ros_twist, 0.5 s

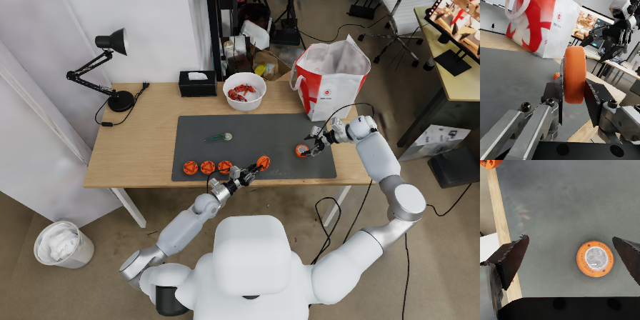R 618 -285 124, 21 61 -77, 94 -33 0, 88. L 536 -76 113, 61 -79 0, -74 -57 36, 23. Camera -110 22 1262, 51 -1 -86, -4 -100 -1

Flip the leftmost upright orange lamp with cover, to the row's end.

right_twist: {linear: {x: 0.045, y: -0.081, z: -0.078}, angular: {x: 0.01, y: 0.00, z: -0.14}}
right_gripper: {position: 0.088}
left_twist: {linear: {x: 0.000, y: -0.001, z: 0.002}, angular: {x: -0.86, y: 1.11, z: 0.00}}
left_gripper: {position: 0.017}
